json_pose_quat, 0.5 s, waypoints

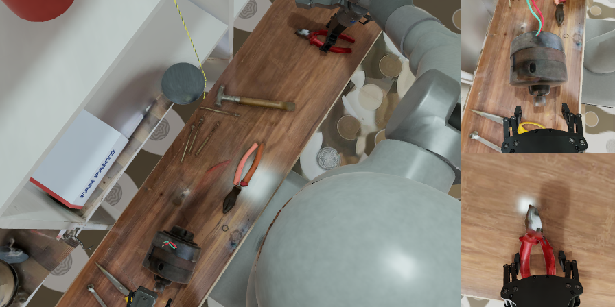R 230 -583 18, 17 5 -98, 27 -96 -1, 67. L 225 274 118, 11 -57 -82, -98 -19 0, 70. Camera 156 39 1238, 9 -14 -98, -84 -55 0
{"right": {"position": [0.230, -0.583, 0.018], "rotation": [0.015, -0.987, -0.136, -0.086], "gripper": 0.067}, "left": {"position": [0.225, 0.274, 0.118], "rotation": [0.193, 0.736, -0.606, 0.232], "gripper": 0.070}}

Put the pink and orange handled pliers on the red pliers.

{"right": {"position": [0.229, -0.543, 0.069], "rotation": [0.015, -0.976, -0.203, -0.083], "gripper": 0.068}}
